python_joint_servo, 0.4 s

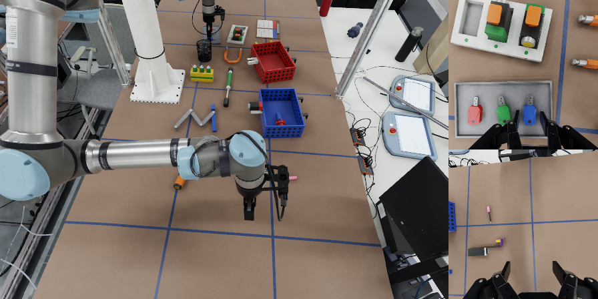R joints 90 -94 101 -86 137 9, 484 -780 256, 10 5 -99, -3 -100 -5, 87. L joints -20 -75 -113 -127 -103 -80, 234 460 21, 0 0 -100, 6 -100 0, 47. Camera 416 -1124 1014, -3 58 -82, 100 6 1
right.servo_j([1.573, -1.649, 1.757, -1.506, 2.385, 0.156])
right.gripper.move(0.087)
left.servo_j([-0.345, -1.303, -1.965, -2.222, -1.792, -1.396])
left.gripper.move(0.047)

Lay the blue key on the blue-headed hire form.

right.gripper.move(0.088)
left.servo_j([-0.342, -1.305, -1.961, -2.225, -1.790, -1.396])
left.gripper.move(0.046)
